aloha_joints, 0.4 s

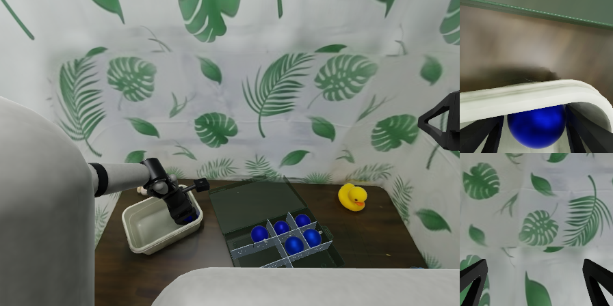R joints 50 71 126 -141 10 -68 -73, 319 -259 516, 79 -2 -61, 2 100 0, 89. L joints -44 37 -74 -67 30 26 -41, 437 189 36, -10 -35 -93, -86 -43 26, 55. Torso joints 720. Base. Camera 62 60 708, 71 0 -71, 1 -100 0
[-0.761, 0.652, -1.297, -1.173, 0.527, 0.460, -0.719, 0.61, 0.864, 1.245, 2.208, -2.456, 0.173, -1.193, -1.276, 0.99, 0.720, 0.000, 0.000, 0.000]

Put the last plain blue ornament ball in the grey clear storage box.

[-0.749, 0.638, -1.292, -1.159, 0.520, 0.456, -0.707, 0.56, 0.864, 1.245, 2.208, -2.456, 0.173, -1.193, -1.276, 0.99, 0.720, 0.000, 0.000, 0.000]
